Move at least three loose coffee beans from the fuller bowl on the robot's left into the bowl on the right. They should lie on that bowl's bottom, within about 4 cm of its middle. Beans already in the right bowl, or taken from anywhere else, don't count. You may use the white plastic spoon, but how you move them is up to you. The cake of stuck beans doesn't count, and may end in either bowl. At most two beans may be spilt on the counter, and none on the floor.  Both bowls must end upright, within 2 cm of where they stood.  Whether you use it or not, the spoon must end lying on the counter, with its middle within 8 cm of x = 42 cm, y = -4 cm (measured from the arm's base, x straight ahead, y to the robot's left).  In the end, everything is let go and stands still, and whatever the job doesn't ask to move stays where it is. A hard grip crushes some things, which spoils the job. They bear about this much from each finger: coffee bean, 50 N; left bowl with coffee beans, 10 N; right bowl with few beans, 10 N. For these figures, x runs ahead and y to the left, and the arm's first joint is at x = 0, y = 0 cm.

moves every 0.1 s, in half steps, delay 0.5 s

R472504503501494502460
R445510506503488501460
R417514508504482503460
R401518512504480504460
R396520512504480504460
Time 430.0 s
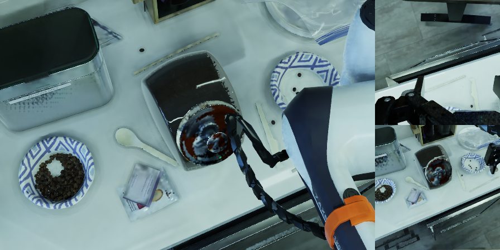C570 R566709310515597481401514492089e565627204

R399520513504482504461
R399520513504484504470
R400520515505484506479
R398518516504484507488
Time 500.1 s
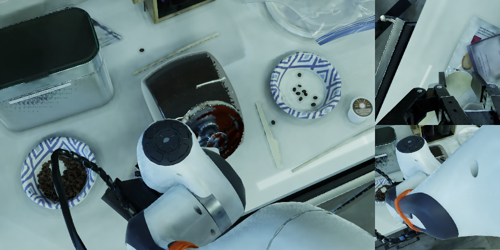C570 R495764308497600499420498560039e554626238

R609494503503452501490
R606494507503454501490
R605494512503458501490
R604496519502462499490
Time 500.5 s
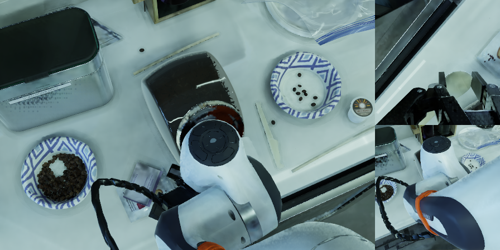C570 R511764309498600500407498536039e557624230

R605496526502480499490
R606496532501496497490
R602498538501514497490
R597500545501526497490
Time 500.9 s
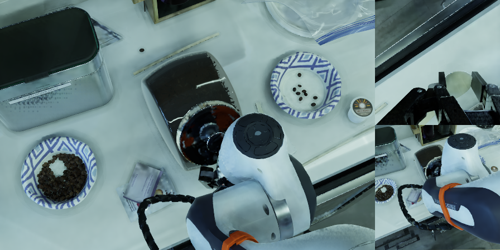C570 R525764312498600500401498513039e560624228

R587508557499536498490
R582516564499542498490
R567530567499542498490
R554540562497536499490
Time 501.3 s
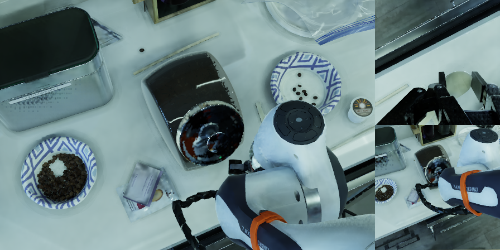C570 R539763317498600500400498509039e562624229

R539542550497530499490
R528546537497520499490
R521544528500514500490
R516540519500510500490
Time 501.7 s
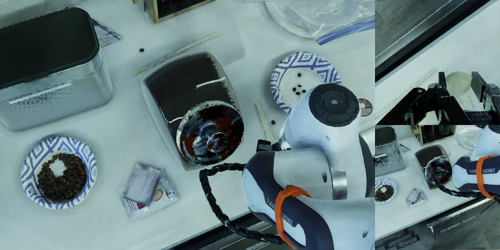C570 R551764325498600501403498526039e564624234

R513532512500508500490
R513526507499506498490
R512522505
R511522504
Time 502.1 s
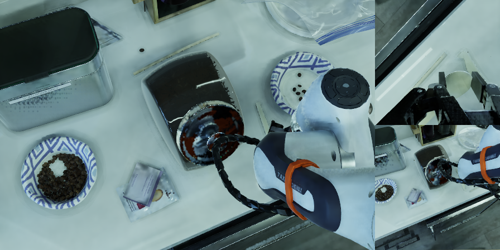C570 R555769331498600501407498536039e565626243

R510518502
R510520502
R510520502
R510516502
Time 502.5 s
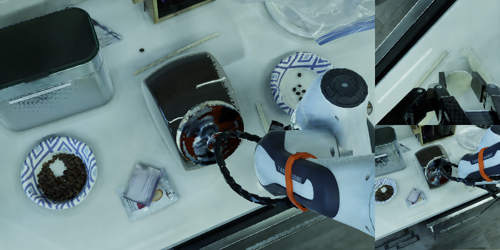C570 R555773333498600500407498537039e565627249

R512510501
R512506501
R512502501
R511502499
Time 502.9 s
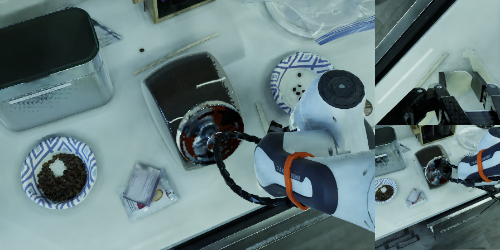C570 R555776333498600500407498537039e565628251

R509502500
R508502498
R504502498
hold
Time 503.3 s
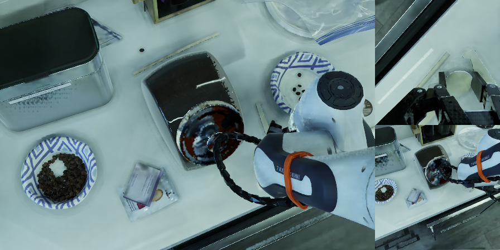C570 R555777333498600500407498538039e565628253

hold
R496500497
hold
hold
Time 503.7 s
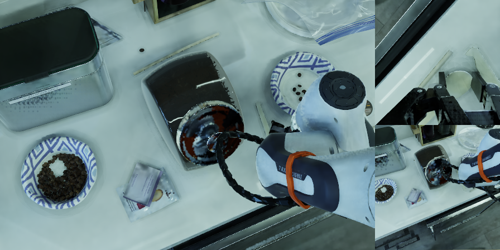C570 R557777333499600500408499539039e566628253

hold
hold
hold
R501500497500500500515
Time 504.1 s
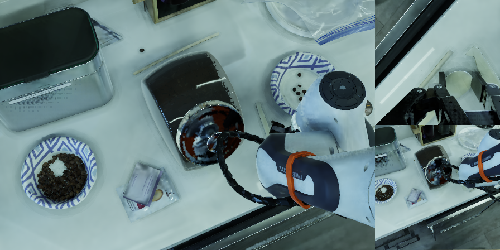C570 R556777333499600500408499539039e566628253

R501500497500500500515
R502480499500500500515
R500462500500500500509
R503426496
R504394489
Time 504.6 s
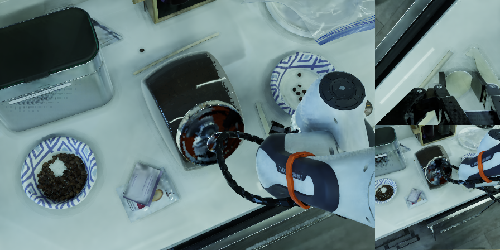C570 R556777333499600500408499539039e566628253

R510364475498500501535
R513344464499500503535
R516354456499498503532
R518372451500496504523
